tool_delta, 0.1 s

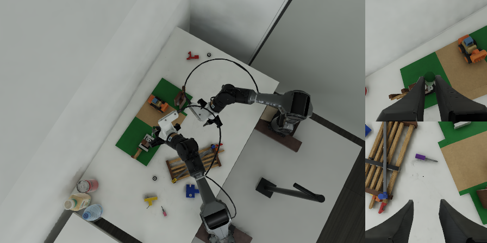R 94 1288 221, -36 88 -31, -58 5 81, 31. L -108 1207 167, -57 72 39, 77 31 56, 12. Camera 1440, 0 99 17, 100 0 0

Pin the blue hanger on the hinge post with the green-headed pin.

R530476515512503485499 L502482495499500482488
